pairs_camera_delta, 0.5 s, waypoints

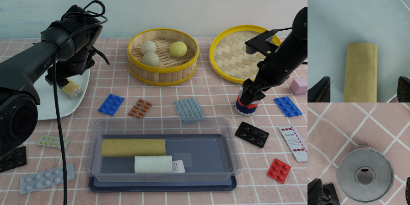R 256 -24 652, -18 53 83, 76 -46 46, 75. L -225 -69 687, -39 34 86, 62 -59 52, 60. Camera 526, 0 -69 -73

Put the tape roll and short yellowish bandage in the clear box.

R: position x=-5 y=+14 z=+28 rotation rx=+0.7 ry=+0.0 rz=+0.2 grip=-41 | L: position x=-16 y=+18 z=+43 rotation rx=-2.7 ry=+1.0 rz=+1.7 grip=-42
